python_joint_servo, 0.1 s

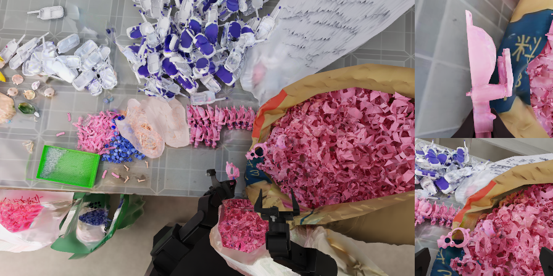R joints -32 38 28 -135 -10 -27 80, 429 -228 339, 96 -1 -28, 8 -96 28, 99. L joints 24 7 -37 95 54 59 -48, 456 -97 82, 49 -57 -66, 20 -66 72, 12. Camera 449 9 1509, 13 1 -99, 5 -100 0
right.servo_j([-0.563, 0.660, 0.486, -2.352, -0.174, -0.476, 1.402])
right.gripper.move(0.099)
left.servo_j([0.419, 0.124, -0.646, 1.656, 0.951, 1.029, -0.832])
left.gripper.move(0.012)

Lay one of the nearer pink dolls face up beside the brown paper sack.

left.servo_j([0.365, 0.127, -0.601, 1.696, 1.071, 1.013, -0.760])
left.gripper.move(0.007)
